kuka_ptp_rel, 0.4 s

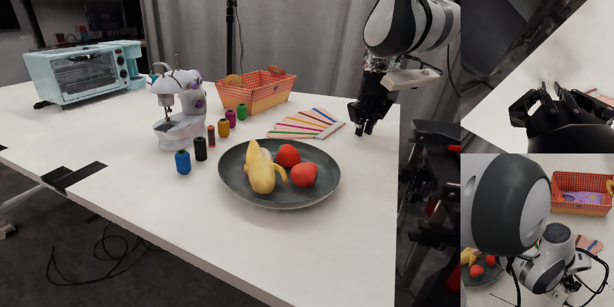R joints -32 25 -1 -153 18 179 -3, 312 -236 13, 1 -1 -100, 74 67 0, 29. Camera 390 518 320, 36 -80 -49, -92 -39 -3

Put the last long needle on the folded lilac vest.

PTP_REL {A1 -0.54, A2 -0.29, A3 0.49, A4 -0.27, A5 0.11, A6 0.23, A7 0.01}
GRIP(0.3)
